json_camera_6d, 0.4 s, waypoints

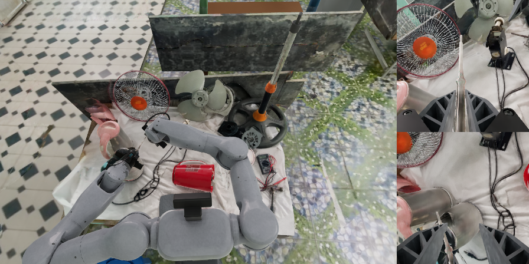R -233 41 1113, -30 23 93, 72 69 6, 35. L -322 102 1129, 12 -41 91, 84 53 13, 10. Camera 1329, -2 -52 -85
{"right": {"position": [-0.233, 0.041, 1.113], "rotation": [0.629, -0.685, 0.368, 0.719, 0.693, 0.059], "gripper": 0.035}, "left": {"position": [-0.322, 0.102, 1.129], "rotation": [0.533, -0.742, -0.405, 0.837, 0.532, 0.126], "gripper": 0.010}}

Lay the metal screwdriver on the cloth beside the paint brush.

{"right": {"position": [-0.234, 0.041, 1.113], "rotation": [0.629, -0.684, 0.369, 0.719, 0.693, 0.060], "gripper": 0.036}, "left": {"position": [-0.456, 0.101, 1.158], "rotation": [0.471, -0.814, -0.341, 0.881, 0.419, 0.218], "gripper": 0.000}}
